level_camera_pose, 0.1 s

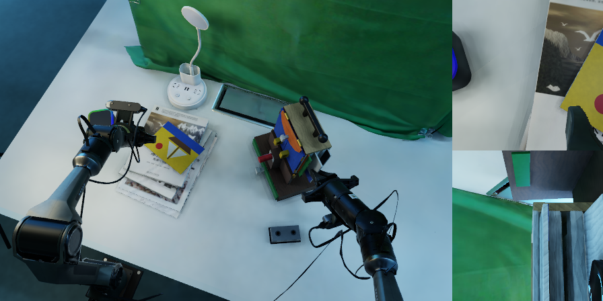R 230 839 320, -30 57 76, -94 -6 -33, 4. L -252 881 459, 9 86 50, 99 0 -17, 21. Camera 1020, 0 91 42, 100 0 0
R557710330470557576406494467004 L437720365509586550599500483021

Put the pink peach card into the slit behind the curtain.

R557710331470557576406495467000 L437720365509586550599500483020
